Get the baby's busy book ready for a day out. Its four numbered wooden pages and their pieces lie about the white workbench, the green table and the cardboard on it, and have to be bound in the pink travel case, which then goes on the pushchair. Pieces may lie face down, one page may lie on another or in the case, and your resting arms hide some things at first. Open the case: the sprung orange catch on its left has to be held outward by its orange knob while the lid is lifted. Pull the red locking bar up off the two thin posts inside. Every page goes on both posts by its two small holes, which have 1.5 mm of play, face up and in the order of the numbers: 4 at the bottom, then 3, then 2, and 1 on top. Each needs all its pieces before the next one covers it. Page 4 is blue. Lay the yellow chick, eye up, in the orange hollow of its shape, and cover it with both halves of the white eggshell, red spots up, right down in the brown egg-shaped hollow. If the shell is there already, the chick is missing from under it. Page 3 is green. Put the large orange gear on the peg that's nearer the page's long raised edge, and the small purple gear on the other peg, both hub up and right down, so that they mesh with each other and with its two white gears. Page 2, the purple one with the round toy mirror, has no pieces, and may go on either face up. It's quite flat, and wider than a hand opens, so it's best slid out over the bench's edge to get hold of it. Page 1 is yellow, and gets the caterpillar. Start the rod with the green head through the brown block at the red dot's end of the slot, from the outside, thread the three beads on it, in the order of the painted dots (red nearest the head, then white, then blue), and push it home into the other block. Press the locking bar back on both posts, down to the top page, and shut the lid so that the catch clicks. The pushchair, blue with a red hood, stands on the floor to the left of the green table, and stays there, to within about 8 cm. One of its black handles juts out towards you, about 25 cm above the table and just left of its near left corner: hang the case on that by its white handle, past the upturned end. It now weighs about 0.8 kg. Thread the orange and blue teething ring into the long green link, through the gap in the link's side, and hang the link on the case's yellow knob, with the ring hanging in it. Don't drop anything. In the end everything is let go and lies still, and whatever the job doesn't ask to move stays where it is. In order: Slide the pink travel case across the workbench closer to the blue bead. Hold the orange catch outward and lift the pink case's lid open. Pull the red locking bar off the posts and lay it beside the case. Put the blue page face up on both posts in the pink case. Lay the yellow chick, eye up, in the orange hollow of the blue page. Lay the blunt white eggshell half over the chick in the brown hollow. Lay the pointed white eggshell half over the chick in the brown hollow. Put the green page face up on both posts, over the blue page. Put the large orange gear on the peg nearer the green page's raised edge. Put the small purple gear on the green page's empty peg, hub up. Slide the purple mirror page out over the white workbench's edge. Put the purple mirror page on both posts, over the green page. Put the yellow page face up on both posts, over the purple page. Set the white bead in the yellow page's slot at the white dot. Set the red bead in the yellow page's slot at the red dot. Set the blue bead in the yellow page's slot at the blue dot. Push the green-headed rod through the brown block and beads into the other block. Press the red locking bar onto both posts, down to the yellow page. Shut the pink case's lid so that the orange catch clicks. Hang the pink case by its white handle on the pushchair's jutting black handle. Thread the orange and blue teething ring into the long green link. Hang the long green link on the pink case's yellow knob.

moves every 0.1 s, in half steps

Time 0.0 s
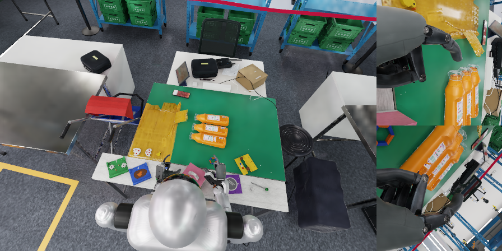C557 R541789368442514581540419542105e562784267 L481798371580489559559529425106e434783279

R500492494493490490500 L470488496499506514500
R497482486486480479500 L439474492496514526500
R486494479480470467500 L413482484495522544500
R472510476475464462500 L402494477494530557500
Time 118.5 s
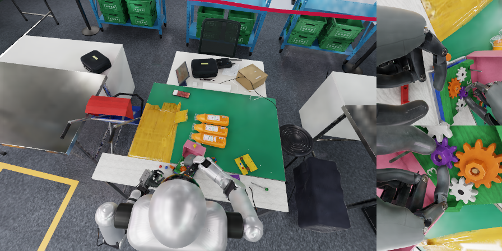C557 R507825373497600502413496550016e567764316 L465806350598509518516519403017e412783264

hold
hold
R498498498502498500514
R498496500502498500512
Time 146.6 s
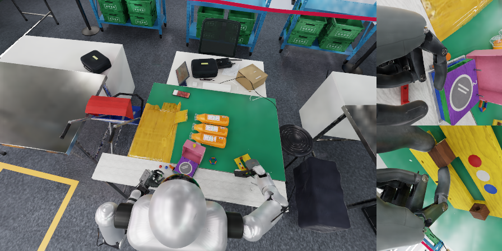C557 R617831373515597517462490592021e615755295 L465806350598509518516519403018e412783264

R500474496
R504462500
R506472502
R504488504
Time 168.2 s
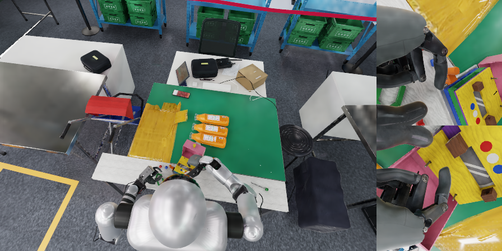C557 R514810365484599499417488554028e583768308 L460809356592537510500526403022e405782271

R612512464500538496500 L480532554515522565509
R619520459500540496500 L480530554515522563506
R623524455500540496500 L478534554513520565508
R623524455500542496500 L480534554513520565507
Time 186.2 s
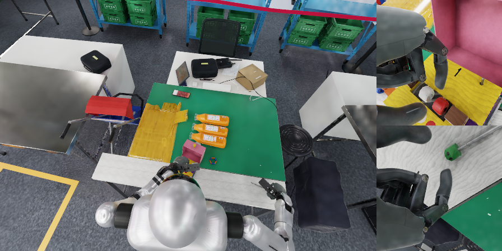C557 R643823332481596523546488588034e613763250 L502811369536593503454521414024e431781301

L413456510500502500512
L380476511500506500511
L367522514500506502509
L376556511500506502505e418502480
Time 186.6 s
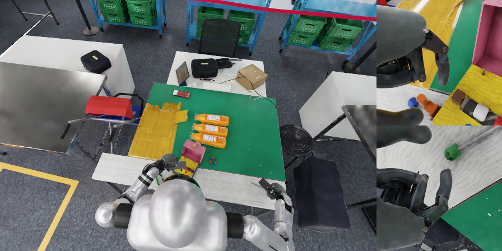C557 R643823332481596523546488588034e613763250 L480809371537593502449522417035e415782300

L384584508498504502500e430498479
L392596506498504502500
L434560503
L474520500
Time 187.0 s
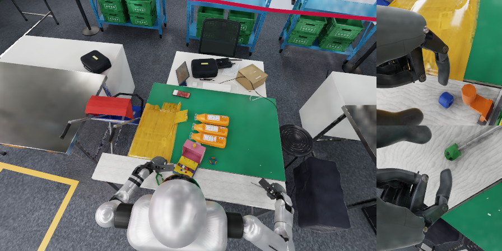C557 R643823332481596523546488588034e613763250 L464822372536593500447521418035e405781298

hold
hold
L505518508
L511536515500502500500
L515538513498504500496
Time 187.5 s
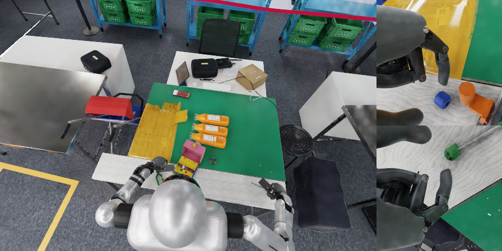C557 R643823332481596523546488588034e613763250 L465827374536593500446521418035e407781300

L513532511
L509528507
L506522502
L502514500500502500491
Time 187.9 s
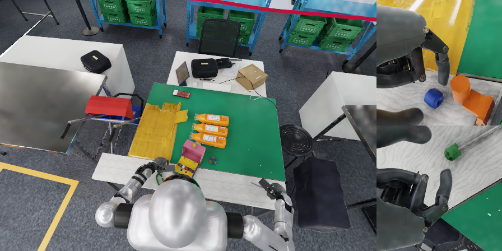C557 R643823332481596523546488588035e613763250 L466832375536593499445521419032e409780303

L502510500500502500491
L502504502500500500489
L504500500500500500492
hold
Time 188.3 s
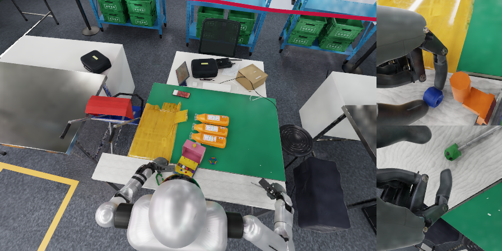C557 R643823332481596523546488588035e613763250 L466833375536593499445521419018e409780303

hold
hold
hold
L502500500500500500484
L500500500500500498484
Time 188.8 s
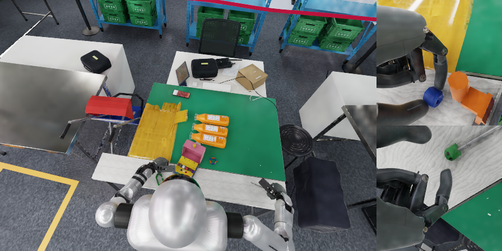C557 R643823332481596523546488588035e613763250 L466833375536593499445521419017e410780303

L500500500500500500485
L498502500500500500485
L500502500500500500485
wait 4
L500492500
L500484500
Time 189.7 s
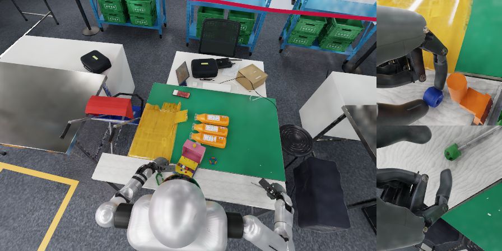C557 R643823332481596523546488588035e613763250 L467832375536593499445521419017e410780303

L498472500
L494466500
L494478500
L496494500
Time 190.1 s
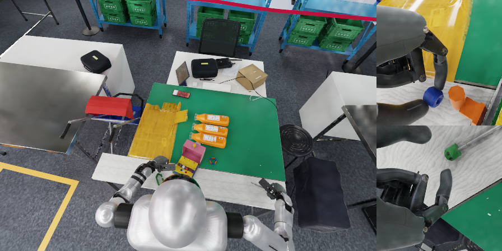C557 R643823332481596523546488588035e613763250 L467827375537593499445521419017e408780302

L496500498
L496500498
L496500500
L496500500
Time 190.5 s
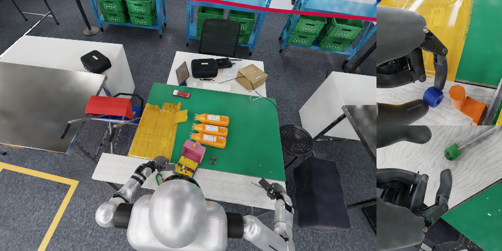C557 R643823332481596523546488588035e613763250 L466827375537593499445521419017e408780302

hold
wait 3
L490452503500496500490
L482402505500492500490
L523408506502490498490
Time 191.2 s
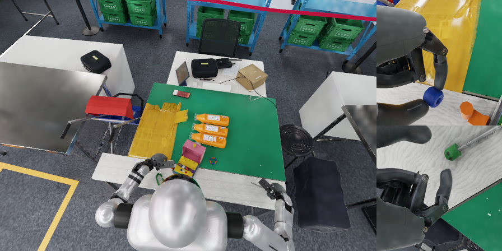C557 R643823332481596523546488588035e613763250 L464817375536593500448520417017e406780301

L568438499502490500490
L610476492500492498490
L626502493502496496490
L614524490500498496490
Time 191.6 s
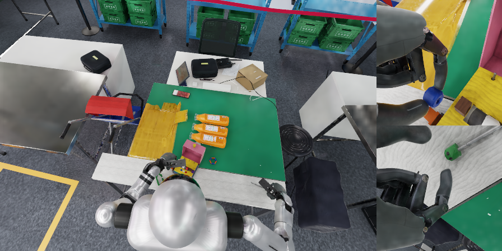C557 R643823332481596523546488588035e613763250 L484813375536593503454521414017e421782301

L596530491500498498490
L554520494
L522502496
L504498502
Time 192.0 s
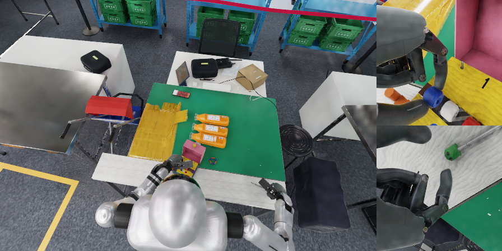C557 R643823332481596523546488588035e613763250 L493816374537593503455521413017e428781302

L504498502
L504498502
L504498500
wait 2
L502506502502500502490
L500514504504498504490
L500518502
L502518500
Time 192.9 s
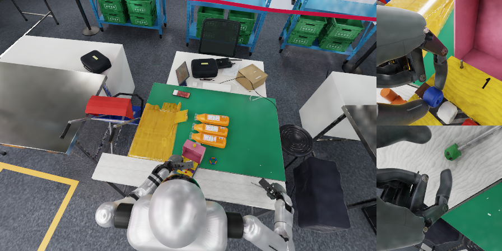C557 R643823332481596523546488588035e613763250 L493818374535593505455522413017e428781302

L502516500
L502512500
L500506500
hold
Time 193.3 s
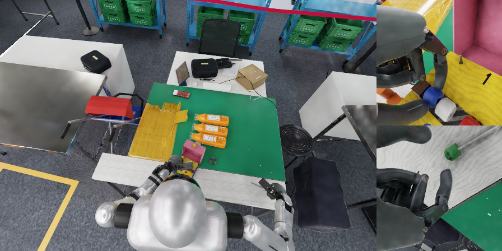C557 R643823332481596523546488588035e613763250 L493821374535594505455522413017e429781303

hold
hold
L500500500500502500514
L500498500500502500511
L498498498498500500508
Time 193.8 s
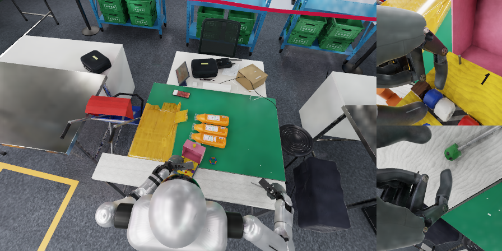C557 R643823332481596523546488588035e613763250 L494820374535593505455522414022e429781303

L498496500
L498476500
L498456500
L498470502
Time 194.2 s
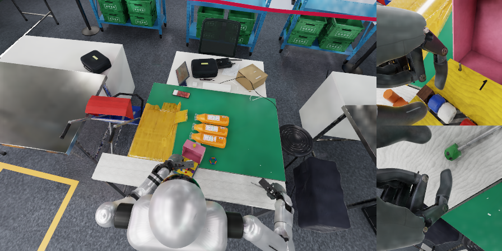C557 R643823332481596523546488588035e613763250 L494815374535593505455521414022e429781303

L498492502
L496502500
hold
hold
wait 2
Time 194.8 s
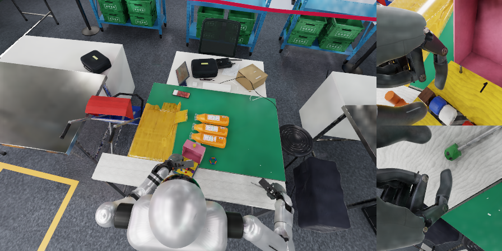C557 R643823332481596523546488588035e613764251 L494815374535593505455521413022e428781303

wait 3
R500510504
R503522510
R503526514
R503514512
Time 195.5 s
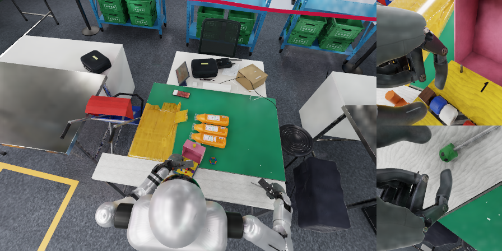C557 R644827334481596523546488588035e613765254 L493815374535593504455521413022e428781303

R501512510500498502496
R501518508
R503520510
R500510506
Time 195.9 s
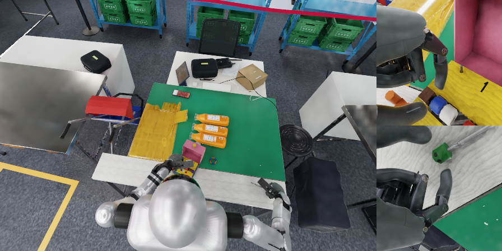C557 R644830335480595522545489589034e612766257 L493815374535593504455521413022e428781303

R500508504
R500514502
R498512500
R498508500500500500490
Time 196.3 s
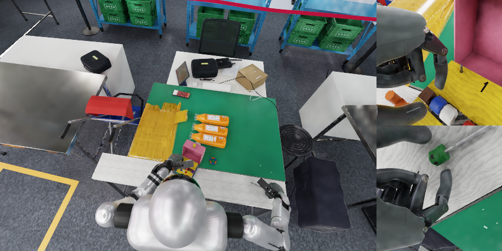C557 R644832335480595523545488588034e612767259 L493815374535593504455521413022e428781303

R500508500500500500490
R500506500500500500489
R498504502500500500493
R498502502500500500484
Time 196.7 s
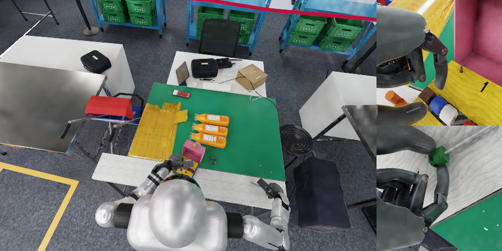C557 R644833335481595523545488588016e612767259 L493815374535593504455521413022e428781303

R498502500500500500486
R500502498500500500487
R500502498500500500487
R500502498500500500487
R500502498
R500494498
R500486500
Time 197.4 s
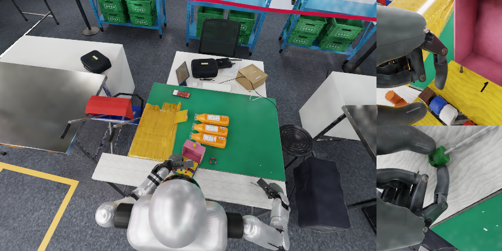C557 R644833335481595523545488588016e611767259 L493815374535593504455521413022e428781303

R500470502
R502460502
R504474500
R502490500
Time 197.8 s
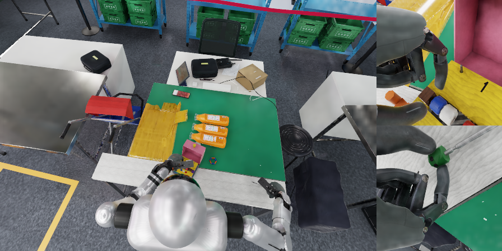C557 R644828335481595523545488588016e613765256 L493815374535593504455521413022e428781303

hold
R502496502
R502496502
R502496502
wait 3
R451496510500494500490
R401494517500488500490
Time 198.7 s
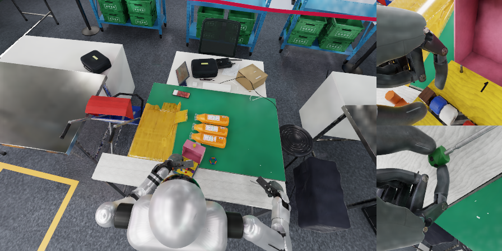C557 R638826337481595523543488589016e612766254 L493815374535593504455521413022e428781303

R377498517500484500490
R377498517500486500490
R377496519500486502490
R377496519500486502490
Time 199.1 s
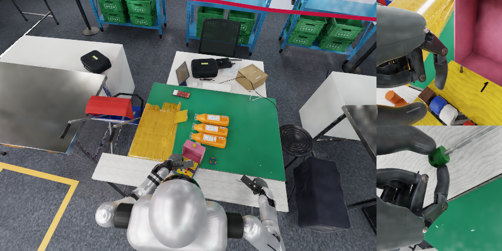C557 R613825341479596520533488593016e605770251 L493815374535593504455521413022e428781303

R381498519500486502490
R379500521500486502490
R425526515500492502490
R471550508
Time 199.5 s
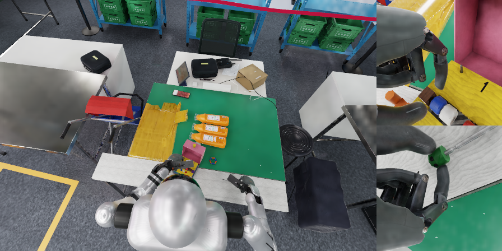C557 R595829344477595518526488596016e599775253 L493815374535593504455521413022e428781303

R494544502
R494524502
R498510502
hold
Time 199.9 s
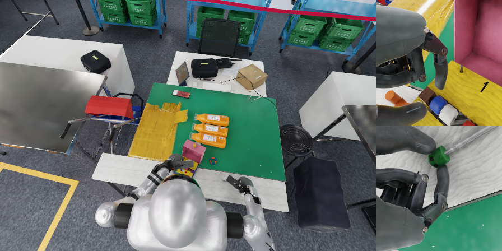C557 R594833344476595518527488596016e597776254 L493815374535593504455521413022e428781303

R498500500500500498515
R498500500500500498515
R498498500500500500512
R498496500
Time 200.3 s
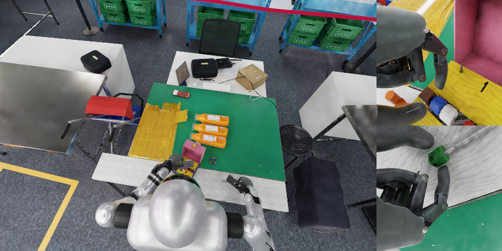C557 R594833344477596518526488596023e597776254 L493815374535593504455521413022e428781303

hold
hold
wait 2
R500474498
R500446498
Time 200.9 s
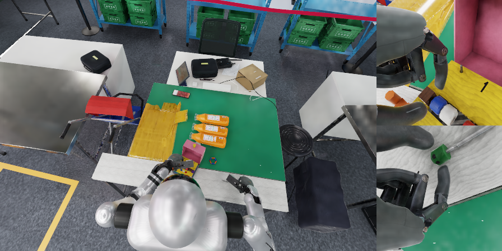C557 R594831344476596518527489596023e598776254 L493815374535593504455521413022e428781303

R502450496511488517507
R501468488521476537507
R509486481523472542510
R507494481525470546508
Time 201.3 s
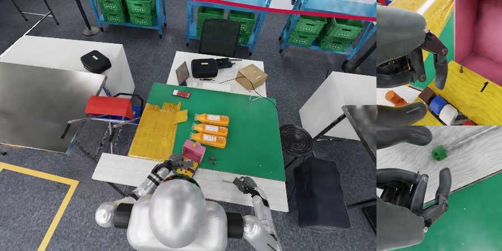C557 R593822342447581525514479597032e603772251 L493815374535593504455521413022e428781303

R507500489514484525505
R508502499502498504500
hold
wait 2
R501510508502498500496
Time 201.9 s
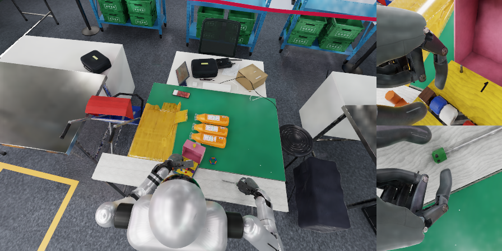C557 R594823341441577526511476597034e604771253 L493815374535593504455521413022e428781303

R501520514
R501522516
R499522516
R499520514
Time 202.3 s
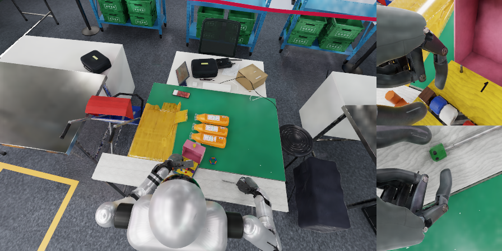C557 R595827344441577526510476596033e604773257 L493815374535593504455521413022e428781303

R499518510
R498518504
R496518502
R496510502
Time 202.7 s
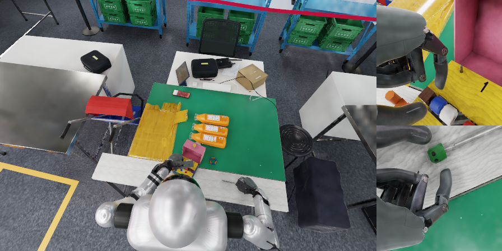C557 R595831344441577526511476596033e602774260 L493815374535593504455521413022e428781303

R498506502500498500491
R498506500500498500491
R498506500500500500489
R498506500500500500492
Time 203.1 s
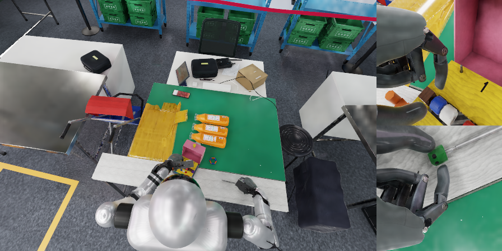C557 R595832345441577525510476597017e602774261 L493815374535593504455521413022e428781303

R498504502500500500484e508496505
R498502502500500500487e510494505
R502506498
hold
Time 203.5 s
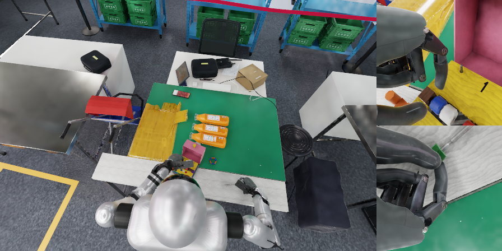C557 R594833345441577525510476597000e603773262 L493815374535593504455521413022e428781303

hold
hold
R500492500
R500486500
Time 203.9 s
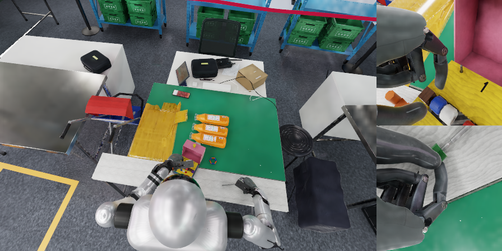C557 R594832345441577525510476597000e604773261 L493815374535593504455521413022e428781303

R500472498
R500464498
R502476498
R500494498
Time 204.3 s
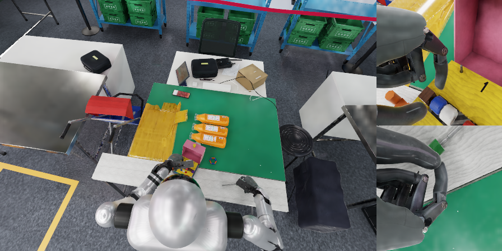C557 R594827345441577525510476597000e605772258 L493815374535593504455521413022e428781303

hold
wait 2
R500486498500500502514
R500474496500500502514
R502482494500500500535
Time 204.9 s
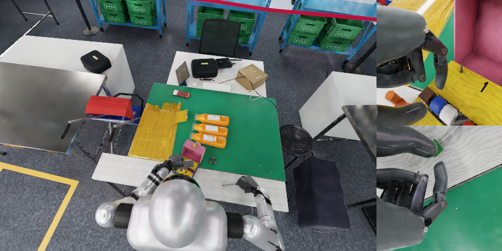C557 R594824344441576525510476597016e606771257 L493815374535593504455521413022e428781303

R499492492500498498527
R499496490500498500513
R501496490
R499496490
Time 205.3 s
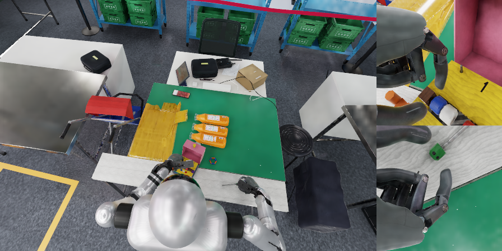C557 R594823343440576525510476597034e607770255 L493815374535593504455521413022e428781303

R499496492
R501496490
R502496494
hold
